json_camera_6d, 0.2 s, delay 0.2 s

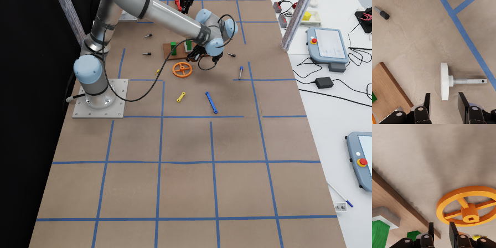R 16 -362 1342, -61 24 75, -29 82 -50, 24. L -7 -669 1462, -20 75 63, 49 -47 73, 38. Camera 1018, 0 -51 -86
{"right": {"position": [0.016, -0.362, 1.342], "rotation": [0.736, 0.520, 0.433, -0.288, 0.820, -0.496], "gripper": 0.024}, "left": {"position": [-0.007, -0.669, 1.462], "rotation": [-0.846, -0.457, 0.276, 0.494, -0.473, 0.730], "gripper": 0.038}}

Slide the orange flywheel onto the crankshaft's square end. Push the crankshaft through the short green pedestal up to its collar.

{"right": {"position": [0.002, -0.352, 1.367], "rotation": [0.735, 0.520, 0.435, -0.288, 0.820, -0.494], "gripper": 0.024}, "left": {"position": [-0.012, -0.648, 1.485], "rotation": [-0.845, -0.456, 0.278, 0.495, -0.473, 0.729], "gripper": 0.038}}
